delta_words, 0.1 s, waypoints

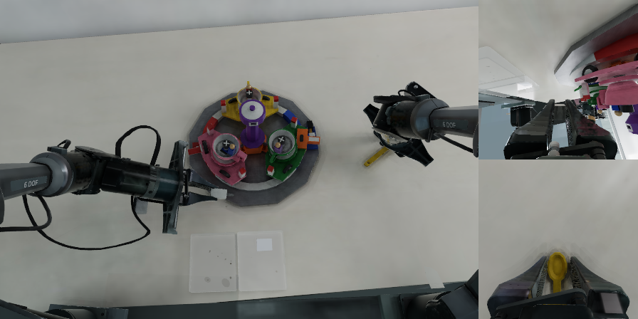R 322 681 369, 39 87 30, 61 0 -79, 32. L -81 613 225, 78 62 5, 9 -18 98, 16. Camera 695, -4 90 43, 100 4 0

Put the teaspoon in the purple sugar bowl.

R down 1 away 2 tipaway 0 close 1 L right 0 tipright 1 close 16
